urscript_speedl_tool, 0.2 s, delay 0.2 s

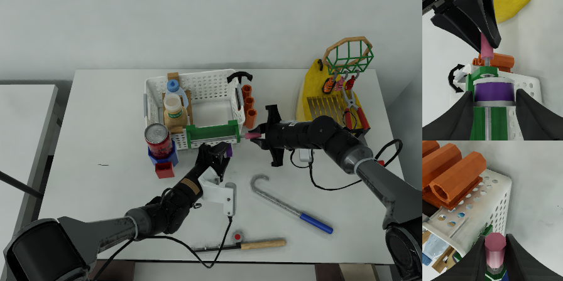R 92 722 370, -55 75 38, 11 51 -85, 14. L 13 713 318, 55 32 77, 4 91 -41, 36. Camera 854, -2 90 44, 100 3 0

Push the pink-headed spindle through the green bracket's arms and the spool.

speedl(in_tool([0.021, 0.000, -0.009, 0.00, 0.00, 0.00]), a=5) # right
rq_move(244) # right
speedl(in_tool([0.000, 0.000, 0.000, 0.00, 0.00, 0.00]), a=5) # left
rq_move(184) # left
